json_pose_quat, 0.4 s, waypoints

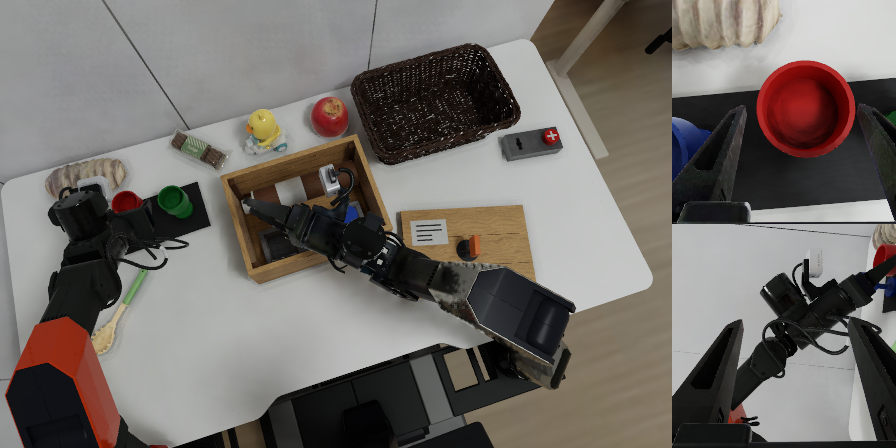R 368 62 215, 63 77 6, 10 0 -99, 62. L 498 301 63, 69 -4 -72, -5 -100 0, 67. Camera 132 9 855, 26 -9 -96, -31 -95 0
{"right": {"position": [0.368, 0.062, 0.215], "rotation": [0.676, -0.654, 0.204, -0.272], "gripper": 0.062}, "left": {"position": [0.498, 0.301, 0.063], "rotation": [0.009, 0.927, -0.023, 0.375], "gripper": 0.067}}

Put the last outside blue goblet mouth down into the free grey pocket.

{"right": {"rotation": [0.676, -0.654, 0.204, -0.271]}, "left": {"position": [0.470, 0.325, 0.103], "rotation": [0.002, 0.925, -0.005, 0.379], "gripper": 0.068}}
